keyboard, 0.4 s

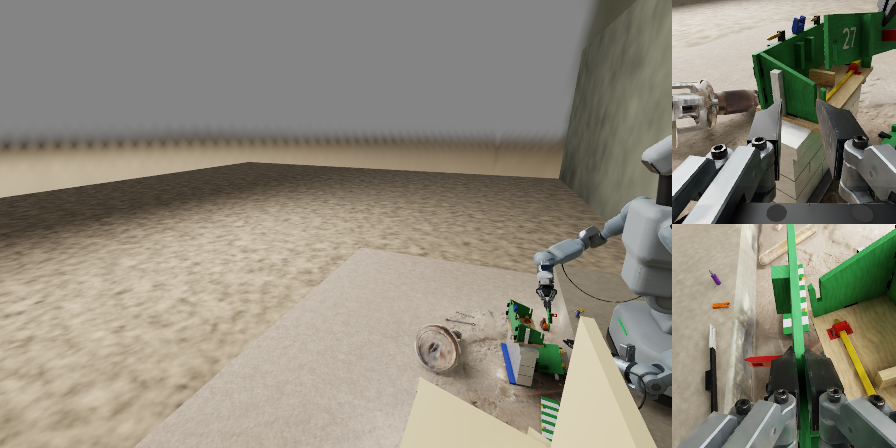R 1048 876 1486, -29 59 -75, -86 18 48, 6. L 984 879 1239, -29 16 94, 96 6 29, 23. Camera 1219, 0 28 96, 100 0 0

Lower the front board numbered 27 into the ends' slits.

R> a23 r6 w12 i9 q9 j5 x6
